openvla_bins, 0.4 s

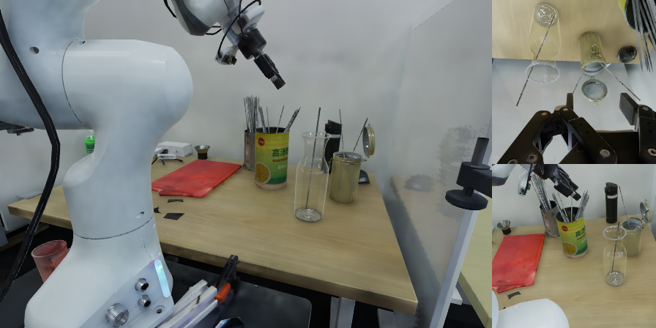R 102 -236 761, 60 78 16, 21 -35 91, 61. Camera 386, 0 -95 -31

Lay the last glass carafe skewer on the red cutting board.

136 147 96 131 155 118 175
